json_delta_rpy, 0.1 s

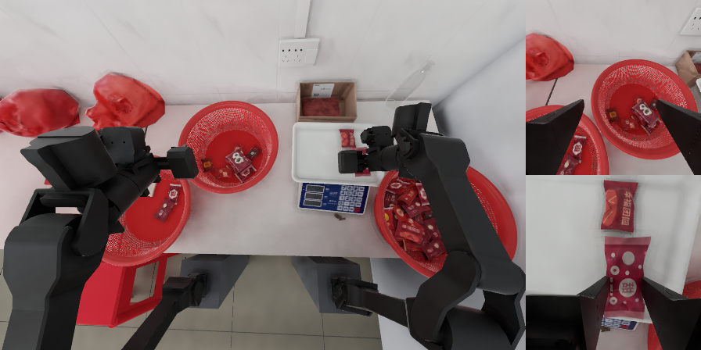R 378 -284 131, 28 2 -96, 5 -100 0, 34. L 350 232 297, 77 1 -64, 2 -100 1, 86. Camera 183 -12 660, 28 5 -96, 2 -100 -5

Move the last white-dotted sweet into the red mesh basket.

{"right": {"position": {"x": 4.0, "y": 3.3, "z": 1.1}, "rotation": {"roll": -0.1, "pitch": -0.2, "yaw": 0.6}, "grip": 0.31}}
